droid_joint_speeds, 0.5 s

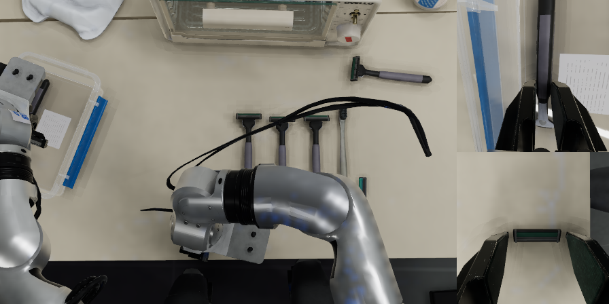R joints -103 -5 88 17 -46 -72 41, 175 60 12, 0 -1 -100, -96 26 0, 47. L joints -84 58 -84 58 -47 49 -41, 349 331 16, 25 7 -97, -36 -92 -16, 11. Camera 150 -6 842, 17 4 -99, -2 -100 -4

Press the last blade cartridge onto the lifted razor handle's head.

[0.00, 0.01, -0.01, 0.02, -0.03, -0.02, -0.04, 1.00, 0.00, 0.00, 0.00, -0.01, 0.00, 0.00, 0.00, 1.00]
